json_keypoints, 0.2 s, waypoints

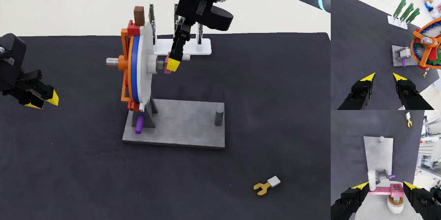R 705 -11 207, -23 34 -91, -94 14 30, 75. L 622 272 171, 18 -43 -89, -19 -90 40, 38. Camera 128 17 686, 66 0 -75, -4 -100 -3
{"right": {"points": [733.3, -52.4, 315.7, 750.3, -18.0, 192.4, 660.2, -4.4, 220.7]}, "left": {"points": [600.3, 323.0, 277.6, 616.4, 245.3, 182.9, 627.4, 297.8, 159.7]}}

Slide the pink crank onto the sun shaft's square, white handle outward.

{"right": {"points": [732.8, -47.3, 315.5, 730.6, -9.7, 198.3, 678.6, -2.0, 214.7]}, "left": {"points": [600.4, 323.2, 277.7, 616.4, 245.1, 183.3, 627.6, 298.3, 159.8]}}
